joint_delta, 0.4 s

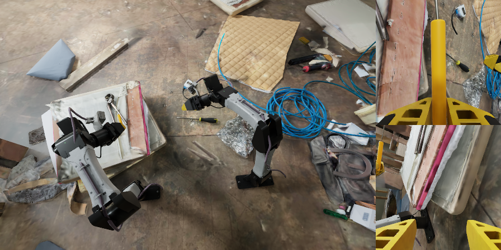R joints 27 116 100 -36 -58 19, 373 36 219, -8 91 -41, 44 -33 -83, 45. L joints 33 71 77 -77 50 -1, 262 328 276, 59 -52 -62, 16 -67 72, 11. Camera -43 80 902, 42 -6 -90, -11 -99 1

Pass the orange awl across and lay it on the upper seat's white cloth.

R490520526395668252501 L605565567441405683489
